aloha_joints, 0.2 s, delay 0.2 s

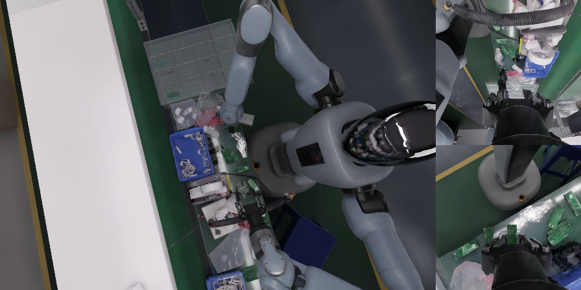R joints -108 -52 43 123 10 6 -33, 284 -231 46, -9 6 -99, 50 87 0, 25. L joints 80 41 -59 -115 90 -16 -52, 358 50 368, 0 -71 -70, 100 0 0, 45. Camera 436 -23 1200, -4 -13 -99, -96 27 0
[1.401, 0.709, -1.036, -2.007, 1.563, -0.283, -0.901, 0.44, -1.890, -0.909, 0.753, 2.153, 0.181, 0.106, -0.584, 0.24]

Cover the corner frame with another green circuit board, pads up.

[1.401, 0.709, -1.036, -2.007, 1.563, -0.283, -0.901, 0.43, -1.915, -0.874, 0.704, 2.129, 0.011, 0.183, -0.553, 0.18]
